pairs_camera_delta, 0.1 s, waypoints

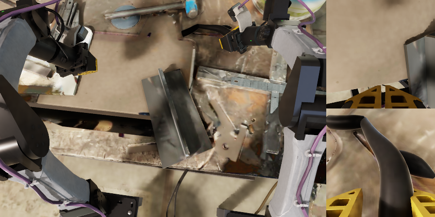R 214 -241 777, -53 -22 82, 75 -57 34, 36. L -200 -115 657, 48 15 86, 87 -19 -45, 0. Camera 688, -6 -35 -94

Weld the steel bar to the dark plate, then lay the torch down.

R: position x=-16 y=-8 z=-7 rotation rx=+4.2 ry=-7.4 rz=-2.7 grip=-35 | L: position x=+1 y=+1 z=+0 rotation rx=+0.4 ry=+0.2 rz=+0.1
